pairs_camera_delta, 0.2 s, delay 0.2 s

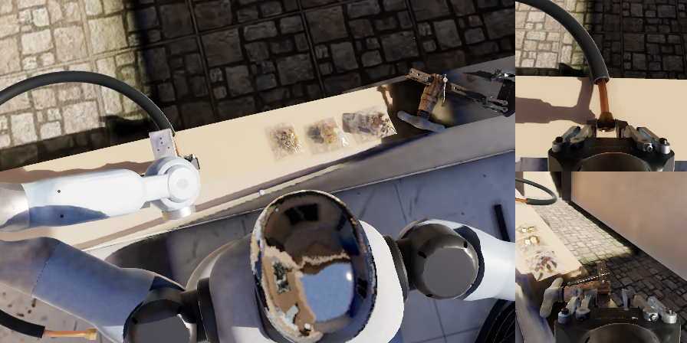R 441 -190 1375, -78 -31 54, 37 -93 0, 36. L -171 -20 1395, -8 -14 99, 97 -24 4, 25. Camera 1396, 0 -20 -98

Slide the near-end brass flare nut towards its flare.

R: position x=+0 y=+0 z=+0 grip=+1 | L: position x=+0 y=+0 z=+0 rotation rx=+0.0 ry=-0.1 rz=+0.0 grip=+24
